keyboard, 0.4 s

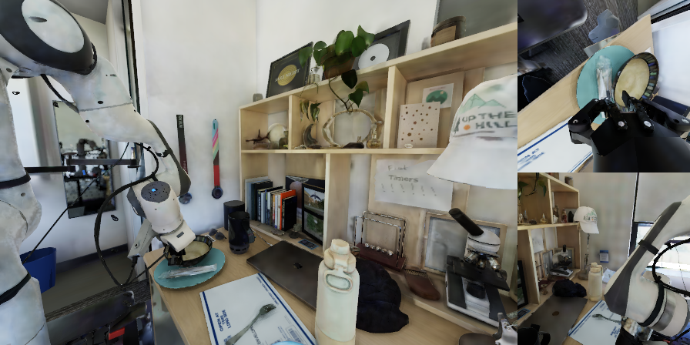R -293 398 634, -7 87 49, -13 -50 86, 33. Camera 482, 0 12 99, 100 1 0

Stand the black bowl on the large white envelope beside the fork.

> a1 f13 w8 x1
